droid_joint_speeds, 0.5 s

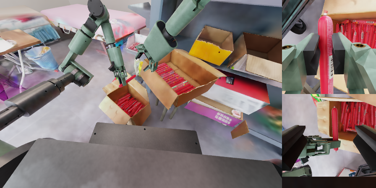R joints 49 79 -25 -90 118 42 131, 518 37 596, 37 44 -82, -54 -62 -57, 58. L joints 12 85 -62 -71 -88 125 139, 505 151 463, -42 -23 -88, 52 74 -43, 14. Torso joints 0. Base. Head 5 52. Camera 108 5 876, 61 6 -79, 9 -100 0

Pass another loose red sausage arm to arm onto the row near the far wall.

[0.01, 0.06, -0.09, -0.05, -0.09, -0.23, 0.06, 0.23, -0.15, 0.01, -0.36, 0.15, -0.27, 0.08, -0.05, 1.00, 0.000, 0.000, 0.000, 0.000, 0.00, 0.00]
